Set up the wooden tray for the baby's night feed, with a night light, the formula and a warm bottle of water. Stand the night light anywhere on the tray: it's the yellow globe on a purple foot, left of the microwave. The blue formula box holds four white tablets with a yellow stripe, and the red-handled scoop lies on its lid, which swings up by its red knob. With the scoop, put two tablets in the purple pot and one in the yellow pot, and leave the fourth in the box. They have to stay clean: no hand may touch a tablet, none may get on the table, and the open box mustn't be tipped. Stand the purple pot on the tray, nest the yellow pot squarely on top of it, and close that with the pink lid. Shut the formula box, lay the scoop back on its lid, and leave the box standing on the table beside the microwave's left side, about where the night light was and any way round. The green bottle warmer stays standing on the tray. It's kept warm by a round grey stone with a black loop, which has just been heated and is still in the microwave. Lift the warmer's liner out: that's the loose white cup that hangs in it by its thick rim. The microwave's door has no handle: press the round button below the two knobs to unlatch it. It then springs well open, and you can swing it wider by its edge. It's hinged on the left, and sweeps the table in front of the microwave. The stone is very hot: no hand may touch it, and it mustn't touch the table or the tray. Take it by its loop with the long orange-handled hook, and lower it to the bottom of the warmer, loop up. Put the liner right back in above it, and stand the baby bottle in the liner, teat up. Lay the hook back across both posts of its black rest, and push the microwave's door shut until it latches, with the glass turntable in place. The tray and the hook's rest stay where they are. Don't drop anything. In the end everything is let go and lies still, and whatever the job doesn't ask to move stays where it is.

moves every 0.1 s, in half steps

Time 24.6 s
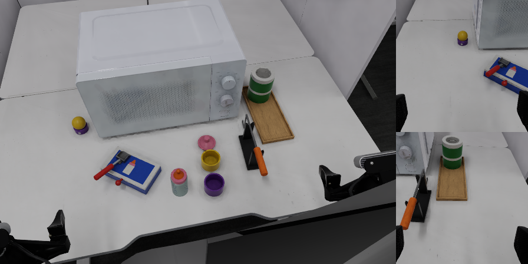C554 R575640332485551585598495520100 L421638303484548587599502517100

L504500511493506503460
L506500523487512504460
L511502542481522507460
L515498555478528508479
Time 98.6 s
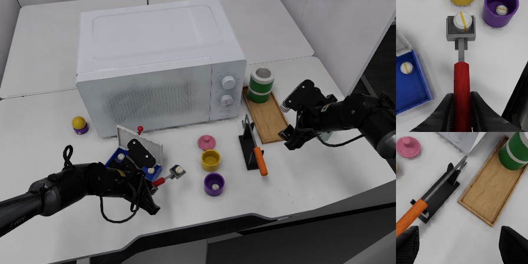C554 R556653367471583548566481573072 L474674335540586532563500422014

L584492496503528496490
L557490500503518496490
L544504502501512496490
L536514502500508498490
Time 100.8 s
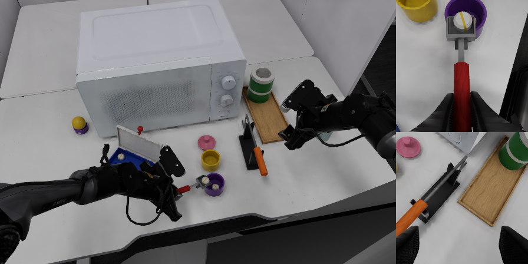C554 R556653367471583548566481573072 L487682335543586526550500414014

L506498501
L506498501
L506498501
L506498501
L506498501
L506498501
L504498503
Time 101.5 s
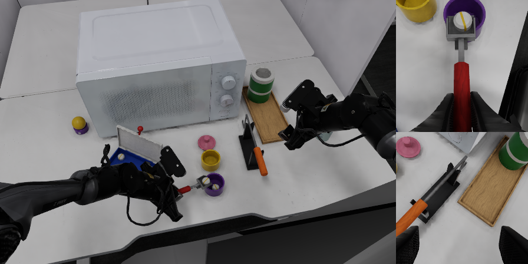C554 R556653367471583548566481573072 L488682334544586525550500414014

L502498502
L502496502
L502496502
L502496502
L502496502
L502498502
L502498502
L502496502
L502496502
L505498505495500507490
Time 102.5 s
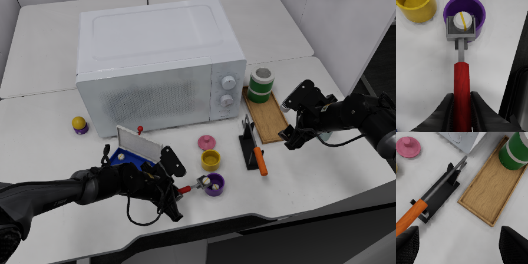C554 R556653367471583548566481573072 L488682335544586525551500414014

L507498507491500517490
L509494506483500526490
L506492501480500531490
L502488500480500533490
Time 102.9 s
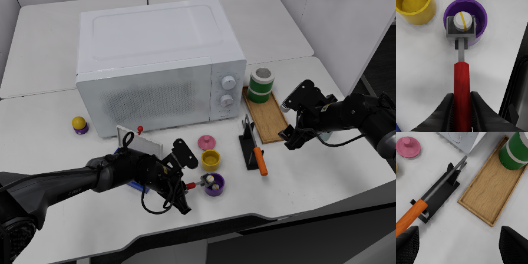C554 R556653367471583548566481573072 L490681336535591520550500414014

L500484500480500533490
L500484502480498533490
L500482502480498533490
L498484502480498531490
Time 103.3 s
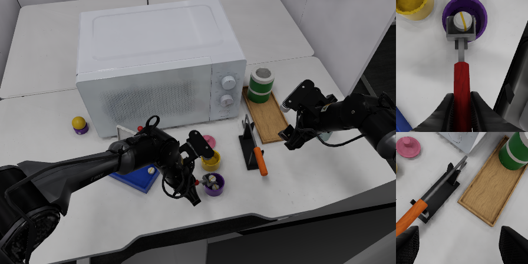C554 R556653367471583548566481573072 L493678337518598509551499414014

L494484499483500529490
L490490498488500520490
L489496496494500513490
L488500498497500508490
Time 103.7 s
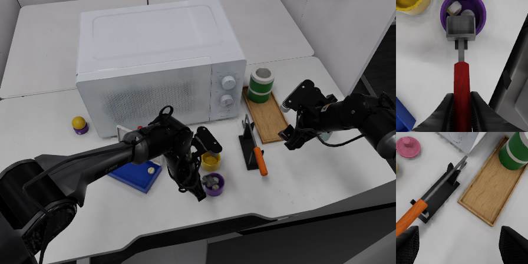C554 R556653367471583548566481573072 L493676337510599503551497414014

L490500498499500506490
L490498498
L490498498
L490498498
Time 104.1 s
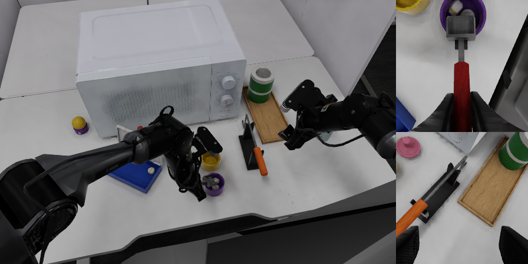C554 R556653367471583548566481573072 L493676337510599503550497414014

L490498498
L490498498
L490498498
L492498501
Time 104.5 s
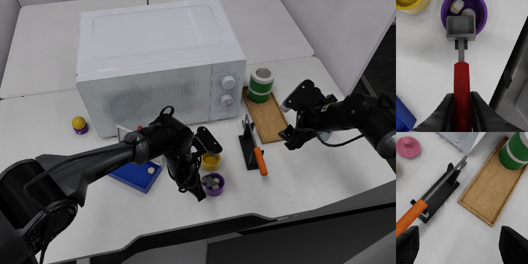C554 R556653367471583548566481573072 L493676337509600503551498414014

L492498499
L494498499
L494498499
L494498499
L494498499
L494498499
L494498501
L496498501
